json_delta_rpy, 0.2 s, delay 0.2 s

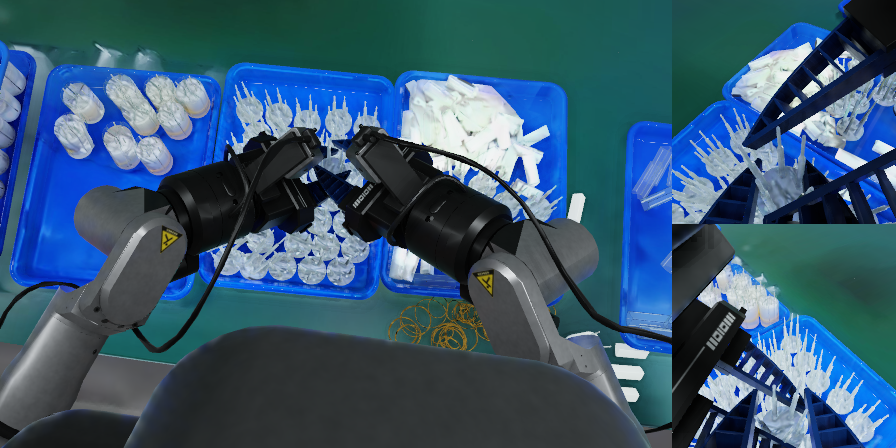R 376 30 171, 47 73 -49, 84 -54 1, 33. L 381 29 132, 51 -68 -53, -80 -60 0, 28. Camera 128 -7 931, 22 3 -98, 13 -99 0

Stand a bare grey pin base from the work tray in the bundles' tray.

{"right": {"position": {"x": -0.4, "y": 0.4, "z": 0.0}, "rotation": {"roll": 0.0, "pitch": 0.3, "yaw": 0.1}, "grip": 0.44}, "left": {"grip": 0.12}}
